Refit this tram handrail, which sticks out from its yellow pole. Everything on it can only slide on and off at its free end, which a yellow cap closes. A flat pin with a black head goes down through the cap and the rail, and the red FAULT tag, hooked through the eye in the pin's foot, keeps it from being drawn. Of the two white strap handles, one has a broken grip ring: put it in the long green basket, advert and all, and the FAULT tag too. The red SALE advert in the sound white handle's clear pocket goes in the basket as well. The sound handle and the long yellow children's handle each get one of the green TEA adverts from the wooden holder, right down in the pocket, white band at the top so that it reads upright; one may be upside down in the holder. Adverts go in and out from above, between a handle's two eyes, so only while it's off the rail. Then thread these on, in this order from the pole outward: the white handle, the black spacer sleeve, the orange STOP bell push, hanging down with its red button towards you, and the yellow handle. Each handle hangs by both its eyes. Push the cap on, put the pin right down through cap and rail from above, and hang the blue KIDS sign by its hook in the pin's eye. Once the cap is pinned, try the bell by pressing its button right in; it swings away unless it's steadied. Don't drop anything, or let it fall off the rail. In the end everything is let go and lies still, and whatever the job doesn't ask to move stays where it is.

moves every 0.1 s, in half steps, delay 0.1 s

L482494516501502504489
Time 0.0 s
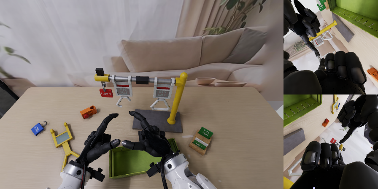C546 R490607305401495511490492401087e581595200 L483609305595484525478520596094e416590187

L467488533503506506489
L433480564506510516486
L413476582509516522491
L396468600513516526486
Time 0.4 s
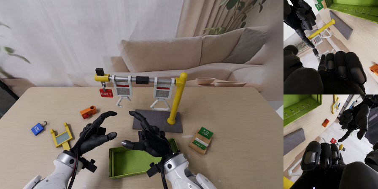C546 R490607305401495511490492401087e581595200 L473607314598491516485516598073e410589196

L392468604513518526490
L392468607513518526484
L392468610514518528490
L404464609513518526486
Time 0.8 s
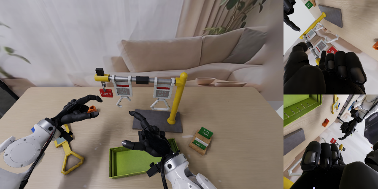C546 R490607305401495511490492401087e581595200 L453601334600509502497506600051e401585216

L416464607510516526490
L458462593508512520490
L492462580508510515500
L526468555505510509500
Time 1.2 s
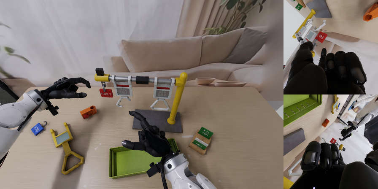C546 R490607305401495511490492401087e581595200 L443595352597523493507501600036e401578236

L532474541503506506500
L520486519
L507496507
L499504501
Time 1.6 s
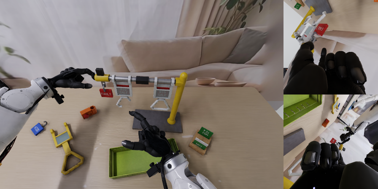C546 R490607305401495511490492401087e581595200 L447591357596526491510500600036e404576244

L499504501
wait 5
L507516499
L517532498
L530546494
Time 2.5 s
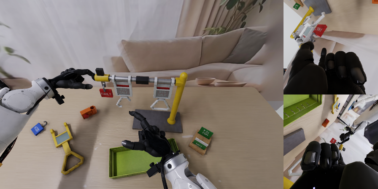C546 R490607305401495511490492401087e581595200 L448595357596526492509500600036e405577244

L537550490
L543538491
L544524492
L543514493
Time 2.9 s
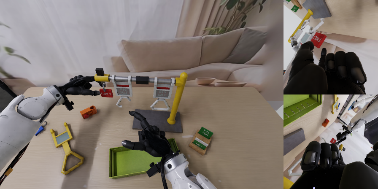C546 R490607305401495511490492401087e581595200 L455602356596526491509500600036e408580244

L538510495
L523504495500500500484
L509500498501500499484
L501498499501500499483
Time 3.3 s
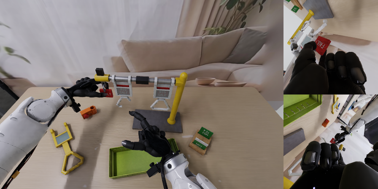C546 R490607305401495511490492401087e581595200 L460604355596526491509500600018e409581243

L501500499500500500490
L503498497500500500491
hold
hold
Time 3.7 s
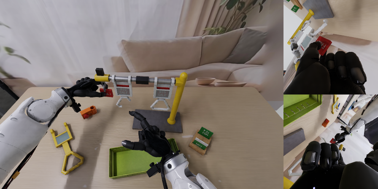C546 R490607305401495511490492401087e581595200 L461603355596526491509500600009e409581243

hold
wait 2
L499494501
L496490501
L496486501
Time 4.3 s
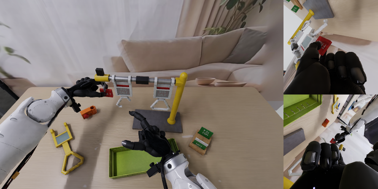C546 R490607305401495511490492401087e581595200 L460603355596526491509500600009e409581243

L497486503
L498490489
L497494476
L497500467
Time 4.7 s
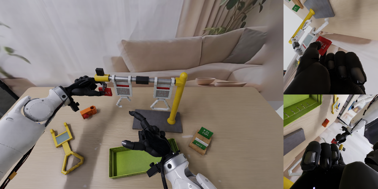C546 R490607305401495511490492401087e581595200 L459601353596526492509500600008e408581241

L499502469
L495522480
L493544490
L494570487499502501496
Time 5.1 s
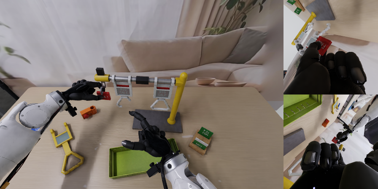C546 R490607305401495511490492401087e581595200 L458605349596526492508500600008e406583236

L495586483496502504496
L509570457488502519496
L526546430479502533496
L544522403471506545496
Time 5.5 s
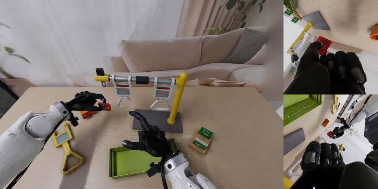C546 R490607305401495511490492401087e581595200 L458618342592538490507510599008e404583232

L555518385466508552496
L562512378466508555496
L563510380468508554496
L565510381468508554496
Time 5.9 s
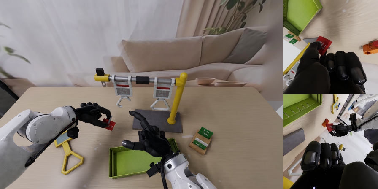C546 R490607305401495511490492401087e581595200 L467623320571566474500537593008e398580227

L562510384466508555496
L561512395469508550496
L558516406474508543496
L541542435482506527496
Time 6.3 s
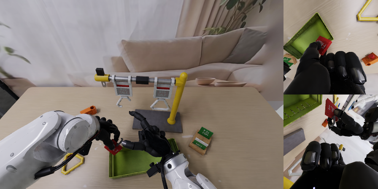C546 R490607305401495511490492401087e581595200 L477627298542579455484555582008e401580234

L527566462488506516496
L508578482492502510496
L503572492
L500556497e505506493
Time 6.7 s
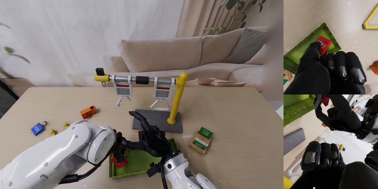C546 R490607305401495511490492401087e581595200 L480640294536579451482557580008e406582238

L499542496e502504496
L500522497
L500508497
L503502497
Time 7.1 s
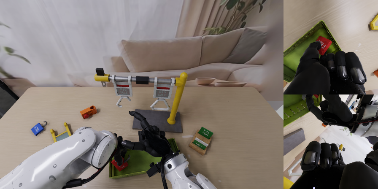C546 R490607305401495511490492401087e582595200 L480645294536579451482558580008e407583237

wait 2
R520494501500498497495 L501502499500502500526
R542488502500498494495 L500500500500500500526
R580476505503498489488 L500498500500500500516
R605470505503496486490 L500496500
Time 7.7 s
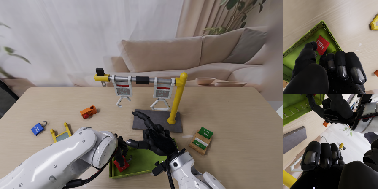C546 R498605305400499509491493401077e588591199 L480645294536579450482558580026e407583237

R623464507505494485484 L500472500
R627462506505494482489 L500448500
R630462506505494482484 L493416525506498495500
R628462507505494482490 L485396546510498488500
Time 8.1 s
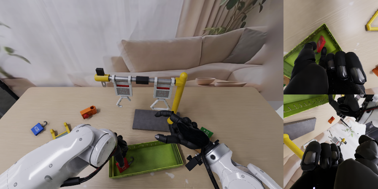C546 R522598306401509504495496400054e604579197 L480637293536579450483558579026e405581238

R628466507504494480484 L468396581518498481500
R627466506504494480489 L457406601522498474500
R614472507504496483488 L439412605525496469500
R602476507503496486493 L426414600526496466500
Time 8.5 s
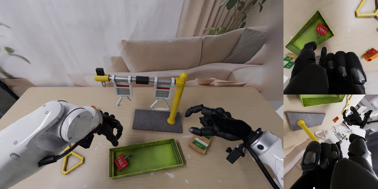C546 R546591307402520500499499400033e616564196 L474617310550577460493549587026e399576237

R575484505501498489493 L414418590527496462500
R559488506502500490500 L410418585530494459500
R528494501 L402422579529494457500
R513500502 L400422578529496457500
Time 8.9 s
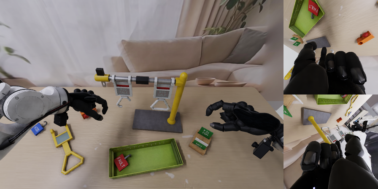C546 R558588308403526500501500400025e619558195 L459601327572565475506531595026e392573231

L403420581529494457500
L410416582530494456500
L441416584526494460500
L467414582523496466500
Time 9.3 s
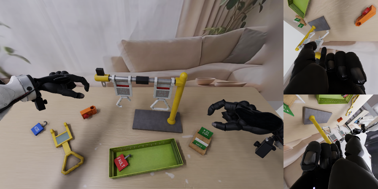C546 R558588308403526499501500400025e620558195 L443585342589544487509509599026e393573232

L514422571515498478500
L541434566509498489500
L550452546505500493500
L538464533
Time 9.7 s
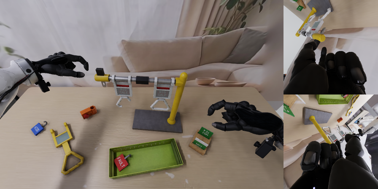C546 R558588308403526499501500400025e620558195 L449572354593535491510500600026e398573242

L516484518
L504492507
hold
hold
